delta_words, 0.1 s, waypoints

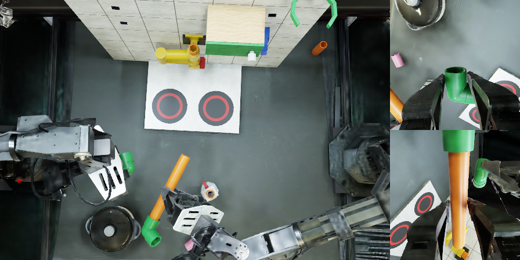R -63 723 -71, -70 57 43, -55 -81 18, 21. L -178 733 -28, -1 97 -26, -44 23 87, 29. Camera 949, -1 100 9, 100 1 0

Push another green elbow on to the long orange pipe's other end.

R up 1 tipaway 0 close 21 L right 33 up 11 away 50 tipnear 6 ccw 11 tipright 6 close 29
